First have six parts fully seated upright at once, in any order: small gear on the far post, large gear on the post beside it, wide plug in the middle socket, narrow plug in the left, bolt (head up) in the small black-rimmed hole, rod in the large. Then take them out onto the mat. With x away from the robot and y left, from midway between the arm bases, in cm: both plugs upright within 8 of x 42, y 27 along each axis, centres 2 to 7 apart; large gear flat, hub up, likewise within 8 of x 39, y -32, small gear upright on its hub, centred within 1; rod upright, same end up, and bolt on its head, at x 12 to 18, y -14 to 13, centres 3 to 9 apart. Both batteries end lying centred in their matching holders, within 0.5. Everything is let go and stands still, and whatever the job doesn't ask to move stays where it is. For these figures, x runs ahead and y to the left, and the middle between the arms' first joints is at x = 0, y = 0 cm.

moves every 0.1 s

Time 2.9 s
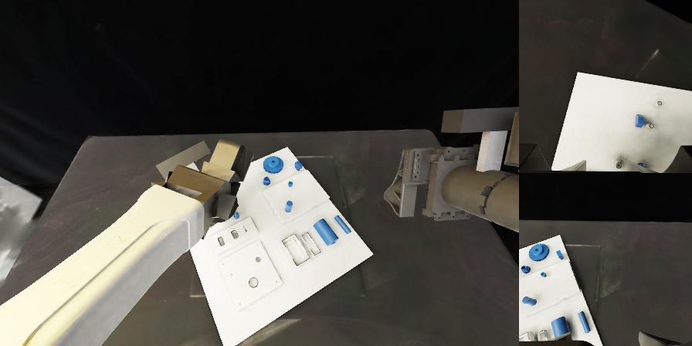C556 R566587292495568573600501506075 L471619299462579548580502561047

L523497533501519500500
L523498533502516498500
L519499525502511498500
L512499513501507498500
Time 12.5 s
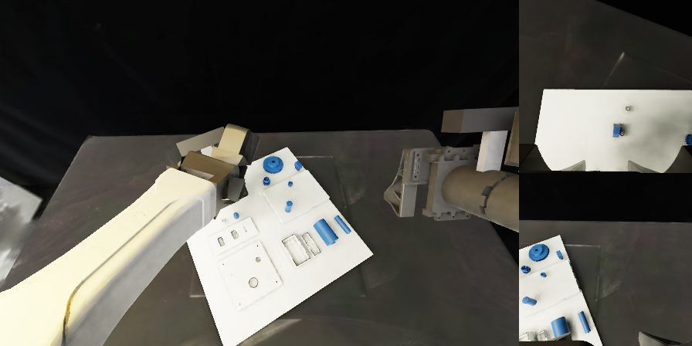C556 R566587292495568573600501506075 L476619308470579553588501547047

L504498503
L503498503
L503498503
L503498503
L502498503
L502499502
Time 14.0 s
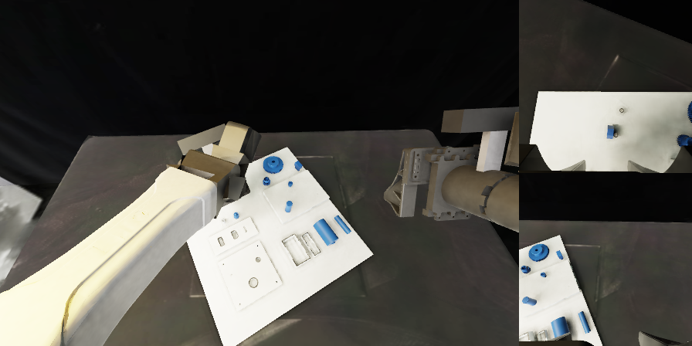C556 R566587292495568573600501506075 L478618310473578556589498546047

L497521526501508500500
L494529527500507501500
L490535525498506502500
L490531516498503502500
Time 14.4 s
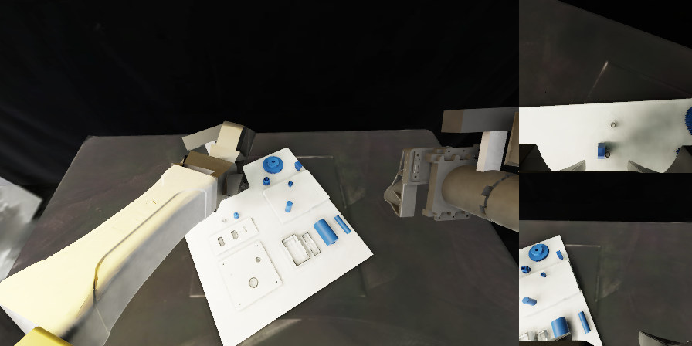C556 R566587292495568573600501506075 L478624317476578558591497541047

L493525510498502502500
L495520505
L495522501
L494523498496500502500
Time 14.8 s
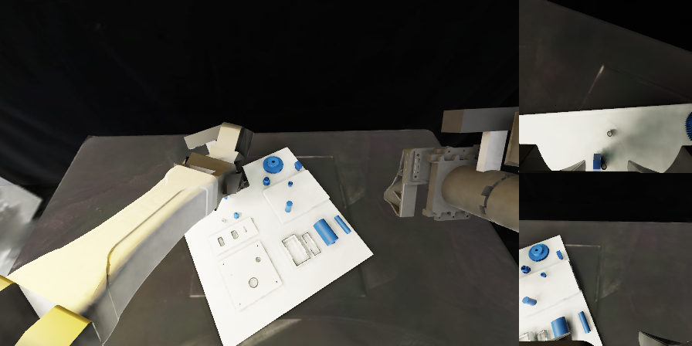C556 R566587292495568573600501506075 L478625320478576561592495539047

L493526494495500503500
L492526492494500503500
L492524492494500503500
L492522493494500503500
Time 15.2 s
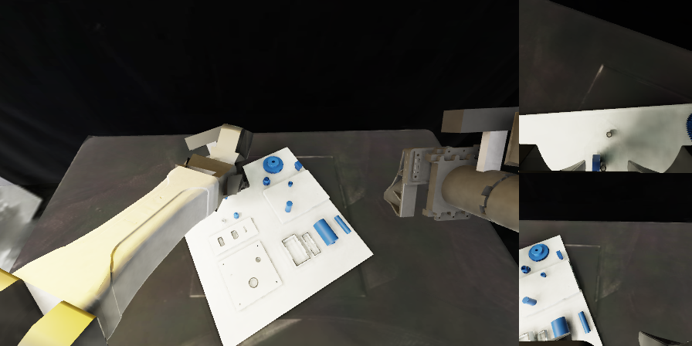C556 R566587292495568573600501506075 L478626320478576561592495539047

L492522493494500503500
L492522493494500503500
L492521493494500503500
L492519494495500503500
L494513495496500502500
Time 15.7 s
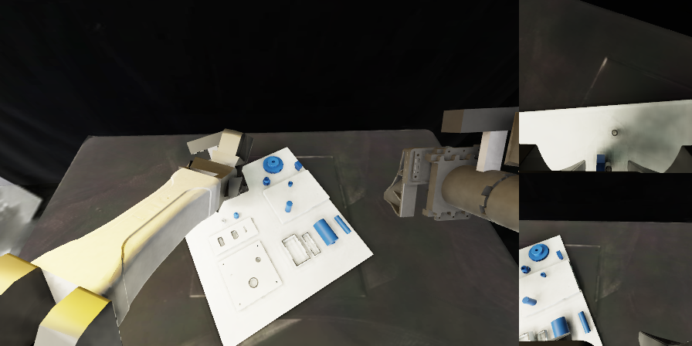C556 R566587292495568573600501506075 L476631319476578557592499539047

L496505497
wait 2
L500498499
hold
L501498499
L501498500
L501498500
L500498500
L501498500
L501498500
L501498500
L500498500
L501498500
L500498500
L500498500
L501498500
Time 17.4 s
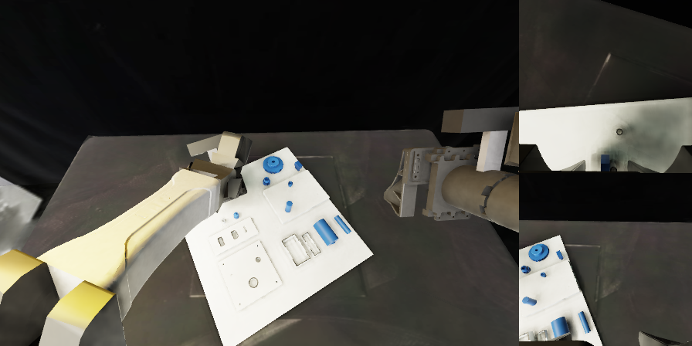C556 R566587292495568573600501506075 L476632318476579556592500539047

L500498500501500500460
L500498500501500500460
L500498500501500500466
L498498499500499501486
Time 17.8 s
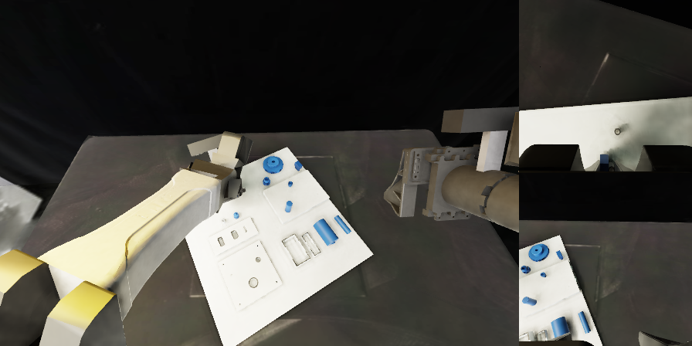C556 R566587292495568573600501506075 L476632318477579557592499539015

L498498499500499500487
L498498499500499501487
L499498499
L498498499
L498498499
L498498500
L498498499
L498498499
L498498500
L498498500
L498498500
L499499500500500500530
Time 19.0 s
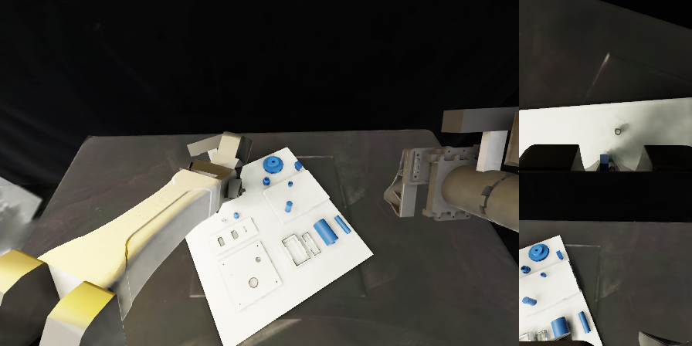C556 R566587292495568573600501506075 L476632318476579557592499540015

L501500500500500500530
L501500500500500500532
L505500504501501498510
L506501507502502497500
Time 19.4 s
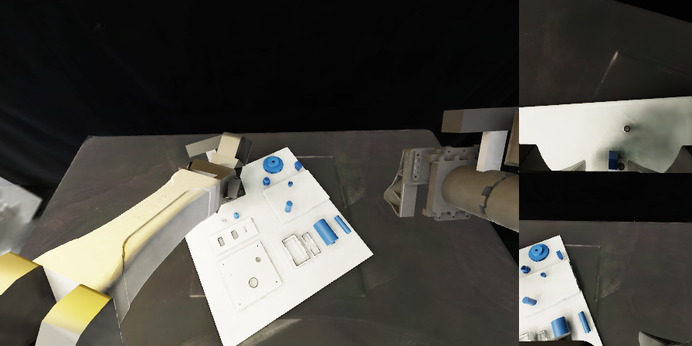C556 R566587292495568573600501506075 L474632316472579554591504541048

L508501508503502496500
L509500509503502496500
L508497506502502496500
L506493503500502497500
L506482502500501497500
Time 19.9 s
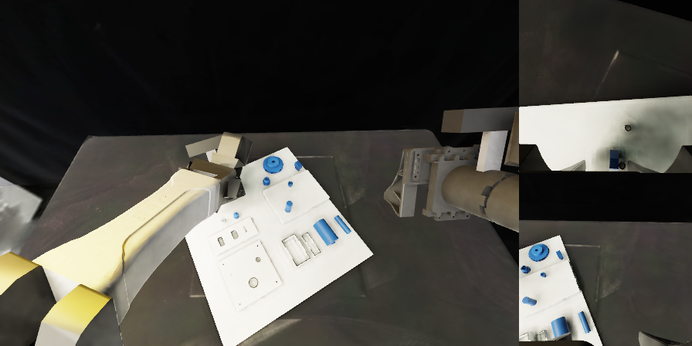C556 R566587292495568573600501506075 L474631316472580554591504541048

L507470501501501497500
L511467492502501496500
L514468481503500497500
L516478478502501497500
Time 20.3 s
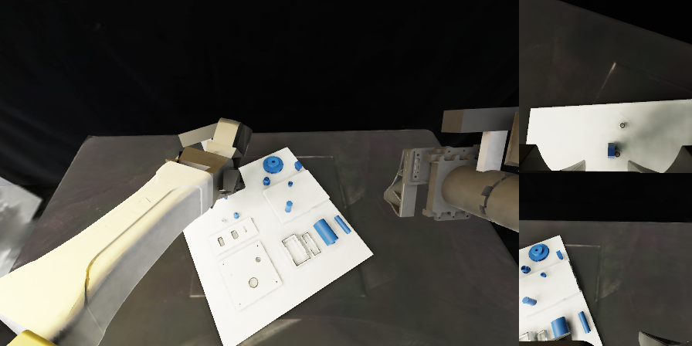C556 R566587292495568573600501506075 L476619315474578557591500541048

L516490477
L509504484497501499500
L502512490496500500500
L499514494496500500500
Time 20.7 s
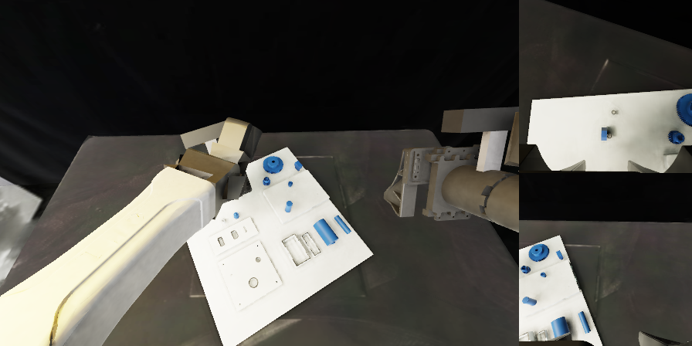C556 R566587292495568573600501506075 L479616311476577559592499540048

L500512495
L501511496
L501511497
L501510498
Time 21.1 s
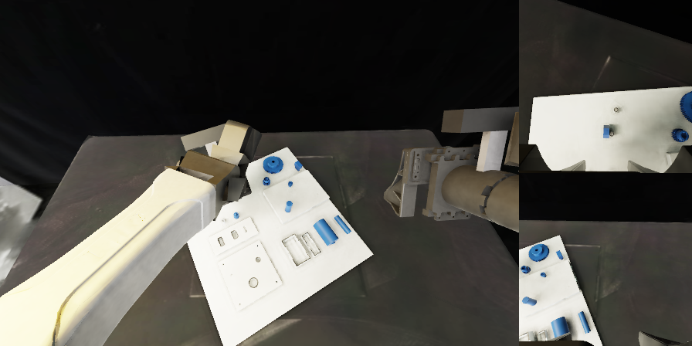C556 R566587292495568573600501506075 L479617310475578557592500540048

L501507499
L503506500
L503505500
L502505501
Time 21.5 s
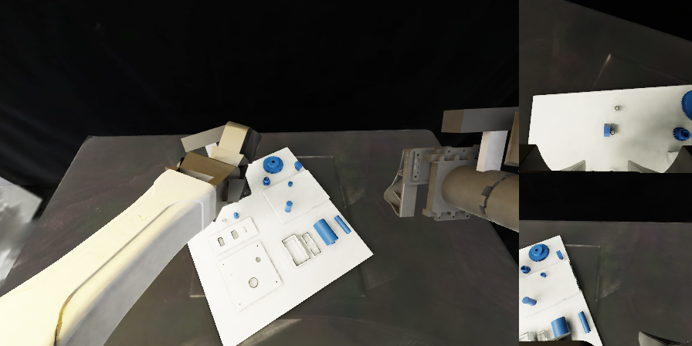C556 R566587292495568573600501506075 L479617309476578557592500540048

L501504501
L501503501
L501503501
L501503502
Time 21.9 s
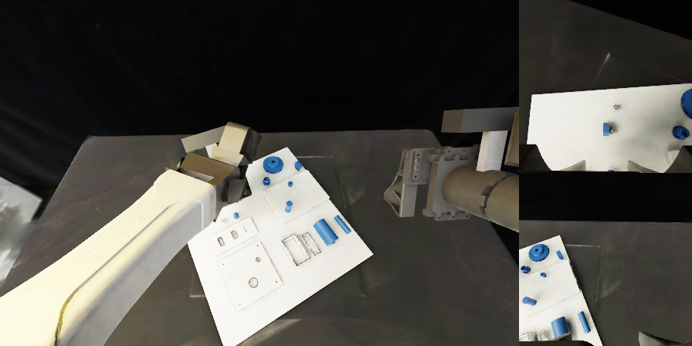C556 R566587292495568573600501506075 L479618309476579557592499539048

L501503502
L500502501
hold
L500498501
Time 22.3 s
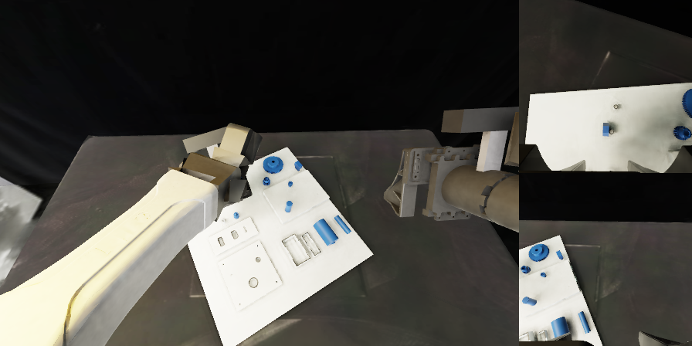C556 R566587292495568573600501506075 L479619309476579556592500539048

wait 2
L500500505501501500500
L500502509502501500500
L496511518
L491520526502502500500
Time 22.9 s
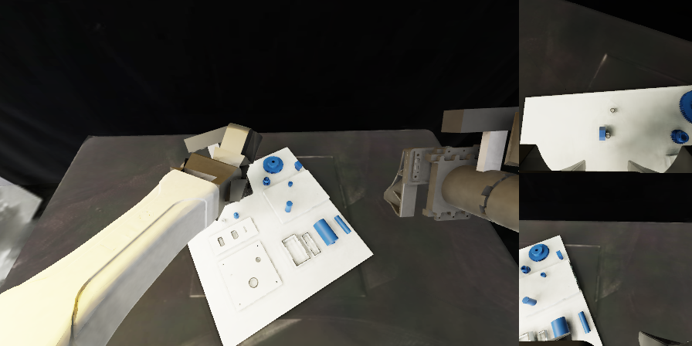C556 R566587292495568573600501506075 L480621312477578558592499539048

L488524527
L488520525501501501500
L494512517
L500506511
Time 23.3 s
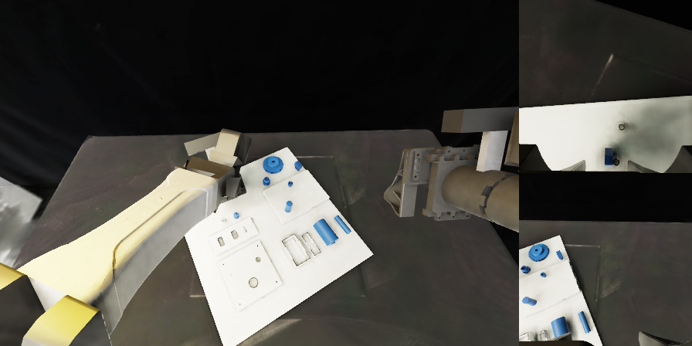C556 R566587292495568573600501506075 L476629317476579556592500540048

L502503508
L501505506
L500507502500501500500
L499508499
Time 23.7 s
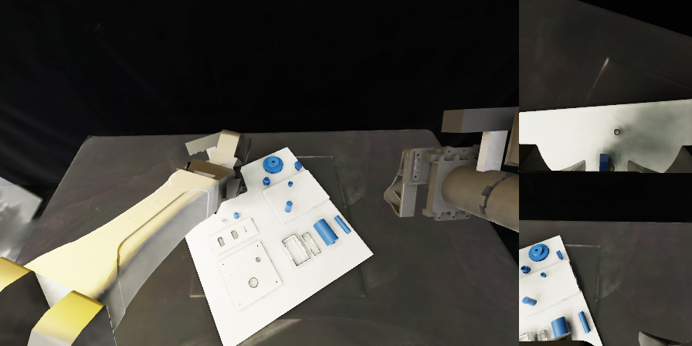C556 R566587292495568573600501506075 L476630318477578558592498539048

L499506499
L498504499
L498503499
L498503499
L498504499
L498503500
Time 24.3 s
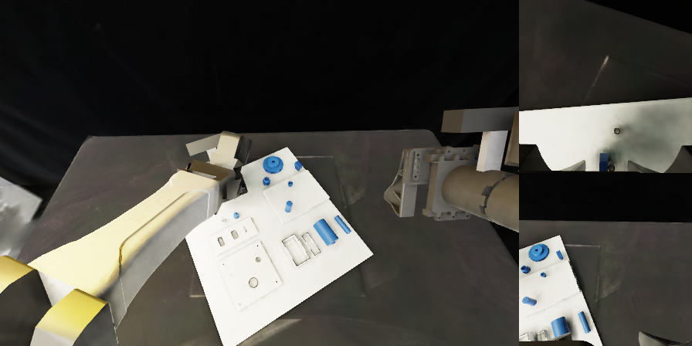C556 R566587292495568573600501506075 L476631318477578558592499539048

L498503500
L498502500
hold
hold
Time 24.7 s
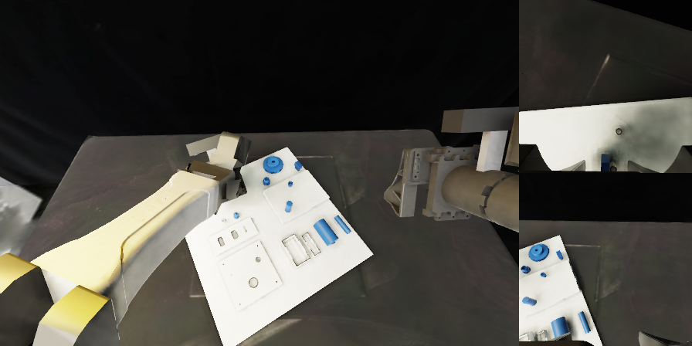C556 R566587292495568573600501506075 L476631318477578558592499538048

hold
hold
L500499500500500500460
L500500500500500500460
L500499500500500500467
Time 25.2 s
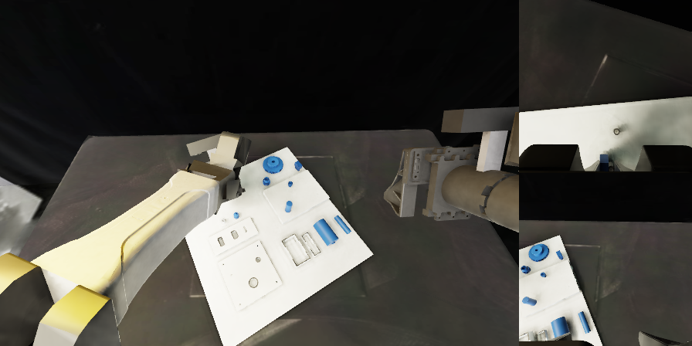C556 R566587292495568573600501506075 L476631318478578558593499538015

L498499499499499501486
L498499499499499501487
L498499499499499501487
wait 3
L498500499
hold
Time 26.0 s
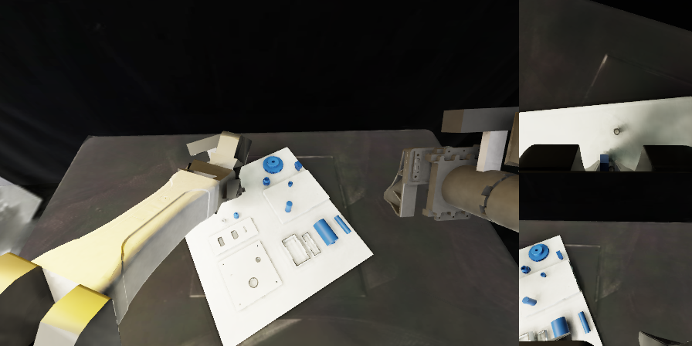C556 R566587292495568573600501506075 L476631318478579558593499538015

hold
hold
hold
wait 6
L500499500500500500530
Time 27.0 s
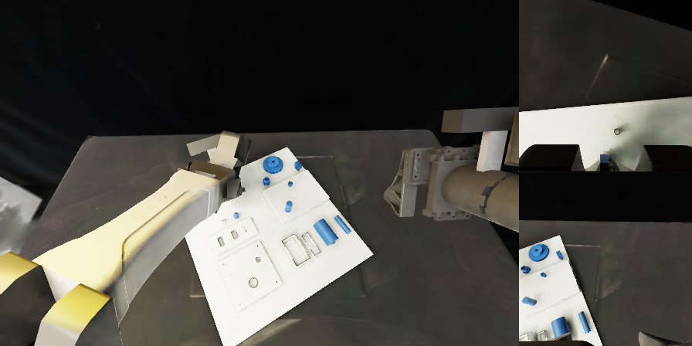C556 R566587292495568573600501506075 L476631318477579557592499538015

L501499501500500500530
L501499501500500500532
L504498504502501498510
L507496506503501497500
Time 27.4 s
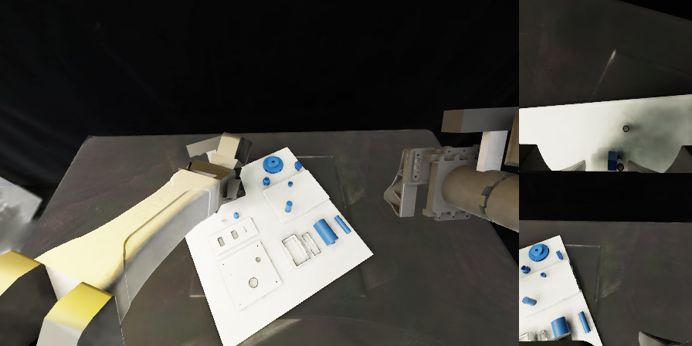C556 R566587292495568573600501506075 L474632317474580555592503539047

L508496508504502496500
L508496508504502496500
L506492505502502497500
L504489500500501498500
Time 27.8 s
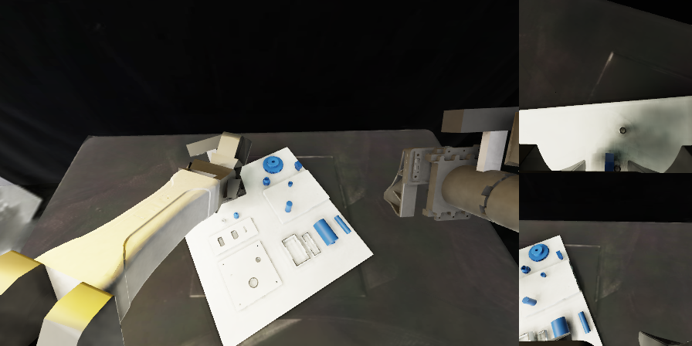C556 R566587292495568573600501506075 L475632318475579556592502539047

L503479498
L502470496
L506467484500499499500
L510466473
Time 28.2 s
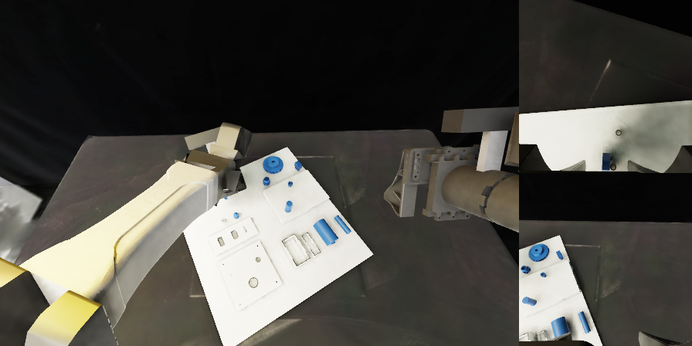C556 R566587292495568573600501506075 L476626318475579556592501540047

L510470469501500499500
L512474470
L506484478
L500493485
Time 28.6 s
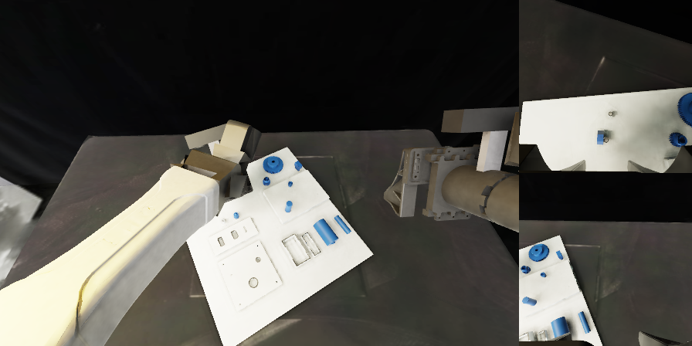C556 R566587292495568573600501506075 L480619313477578558592499538047

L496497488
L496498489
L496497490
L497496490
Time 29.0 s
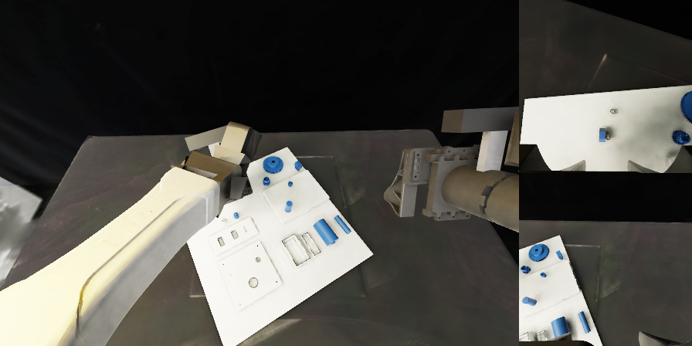C556 R566587292495568573600501506075 L480620311476579557592500539047

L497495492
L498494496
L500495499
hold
